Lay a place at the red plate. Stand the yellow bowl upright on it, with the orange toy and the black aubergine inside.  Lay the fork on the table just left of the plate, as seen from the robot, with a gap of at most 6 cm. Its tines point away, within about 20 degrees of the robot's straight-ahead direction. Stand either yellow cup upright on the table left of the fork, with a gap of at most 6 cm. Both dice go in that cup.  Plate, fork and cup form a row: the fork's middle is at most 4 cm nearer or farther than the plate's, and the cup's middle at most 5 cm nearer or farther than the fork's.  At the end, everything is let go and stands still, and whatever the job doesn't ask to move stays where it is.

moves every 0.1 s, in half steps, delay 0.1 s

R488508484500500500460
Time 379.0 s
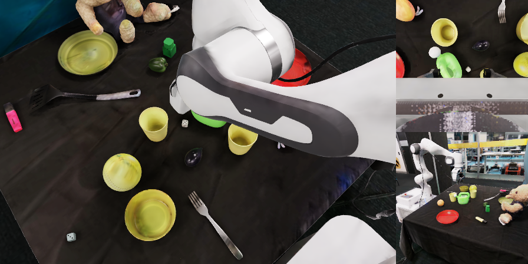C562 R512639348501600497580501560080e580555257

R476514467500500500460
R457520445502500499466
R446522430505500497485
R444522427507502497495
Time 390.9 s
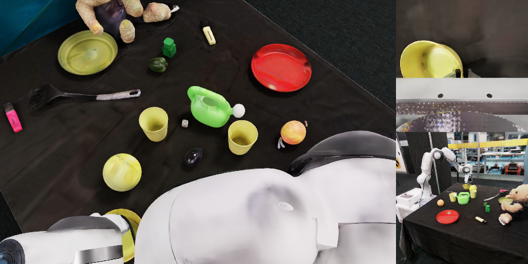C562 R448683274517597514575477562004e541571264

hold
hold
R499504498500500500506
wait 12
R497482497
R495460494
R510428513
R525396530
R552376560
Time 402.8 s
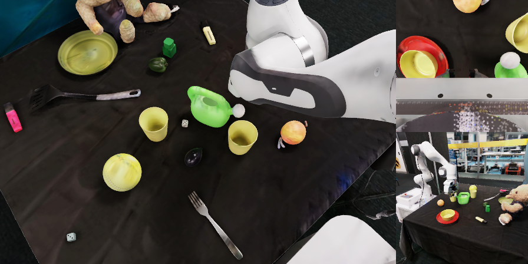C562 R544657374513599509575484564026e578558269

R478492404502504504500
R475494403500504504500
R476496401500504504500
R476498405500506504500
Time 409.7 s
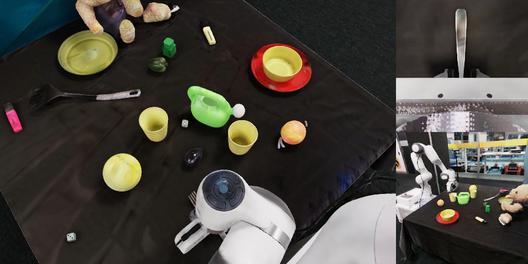C562 R512687290500600500579500562031e581555247

hold
hold
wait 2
R500498500500500500495
R500498500500500500495
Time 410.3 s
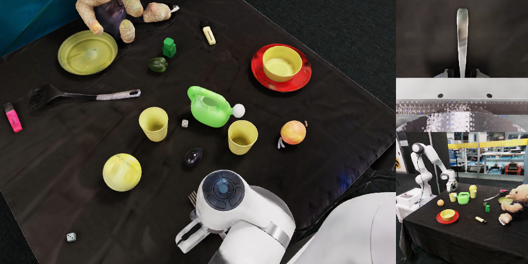C562 R512688290500600500579500562031e581555247

R500498500500500500492
R500498500500500500492
R500498500500500500492
R500498500500500500492
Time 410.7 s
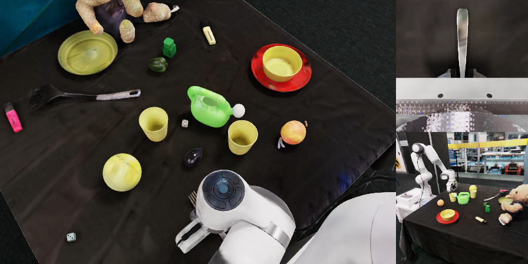C562 R512688290500600500579500562020e581555247

R500498500500500500492
R500498500500500500494
R500498500500500500495
R500498500500500500495
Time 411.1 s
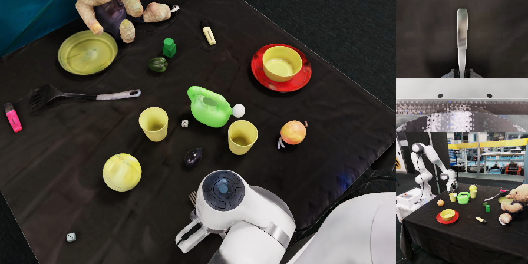C562 R512688290500600500579500562010e581555247

R500498500500500500495
R500498500500500500495
R500498500500500500506
hold
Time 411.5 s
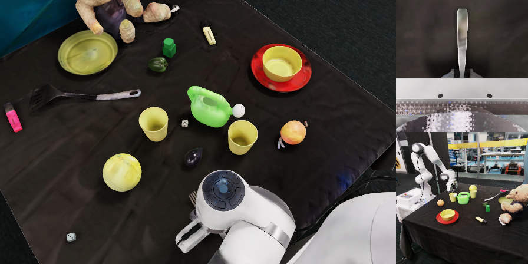C562 R512688290500600500579500562010e581555247

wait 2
R500478500
R500458500
R512420501
R521388503
